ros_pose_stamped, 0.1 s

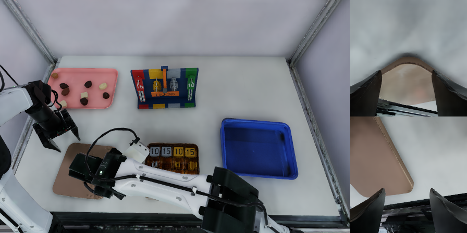R 172 174 78, 36 14 -92, -52 -79 -33, 57. L 316 378 33, -6 -1 -100, 64 -77 -3, 69. Camera 27 -23 737, 49 1 -87, 1 -100 0
right_pose: {position: {x: 0.1718, y: 0.1742, z: 0.0779}, orientation: {x: -0.933, y: 0.301, z: -0.150, w: 0.126}}
right_gripper: {position: 0.0573}
left_pose: {position: {x: 0.3161, y: 0.3782, z: 0.0330}, orientation: {x: -0.941, y: -0.338, z: 0.030, w: 0.006}}
left_gripper: {position: 0.0692}

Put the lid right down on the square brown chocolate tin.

right_pose: {position: {x: 0.1533, y: 0.1981, z: 0.0666}, orientation: {x: -0.936, y: 0.302, z: -0.106, w: 0.147}}
left_pose: {position: {x: 0.3229, y: 0.3800, z: 0.0402}, orientation: {x: -0.941, y: -0.338, z: 0.015, w: -0.003}}
left_gripper: {position: 0.0689}
